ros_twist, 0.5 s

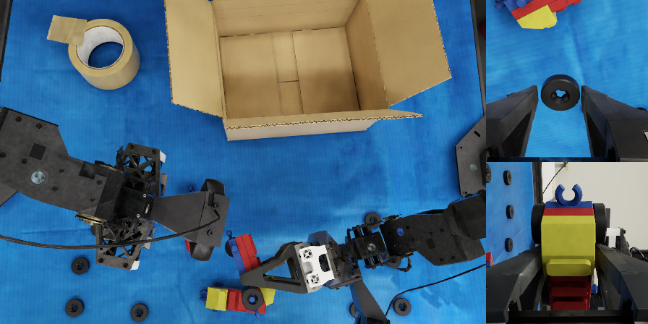R -174 -13 132, -28 96 -3, -1 3 100, 31. L -85 143 109, 1 2 -100, -98 18 0, 27. Camera -135 11 681, 21 -2 -98, 1 -100 2

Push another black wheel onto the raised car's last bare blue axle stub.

right_twist: {linear: {x: 0.000, y: 0.000, z: 0.000}, angular: {x: 0.00, y: 0.00, z: 0.00}}
right_gripper: {position: 0.020}
left_twist: {linear: {x: -0.069, y: -0.169, z: 0.149}, angular: {x: -0.03, y: 0.01, z: 0.41}}
left_gripper: {position: 0.016}
